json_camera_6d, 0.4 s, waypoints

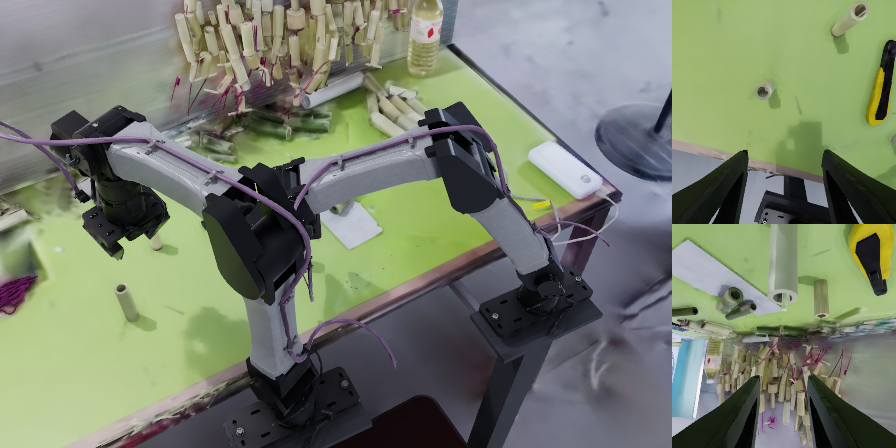R -81 -20 1154, -6 -18 98, -99 10 -4, 32. L -313 29 1044, -13 55 82, 69 -54 47, 52. Camera 1014, 0 -66 -75
{"right": {"position": [-0.081, -0.020, 1.154], "rotation": [0.086, 0.979, 0.185, -0.995, 0.095, -0.043], "gripper": 0.032}, "left": {"position": [-0.313, 0.029, 1.044], "rotation": [-0.709, -0.631, 0.315, 0.694, -0.543, 0.473], "gripper": 0.052}}

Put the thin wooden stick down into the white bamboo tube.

{"right": {"position": [-0.079, -0.031, 1.142], "rotation": [0.064, 0.981, 0.185, -0.995, 0.077, -0.064], "gripper": 0.032}, "left": {"position": [-0.312, 0.029, 1.044], "rotation": [-0.708, -0.632, 0.314, 0.695, -0.546, 0.468], "gripper": 0.053}}
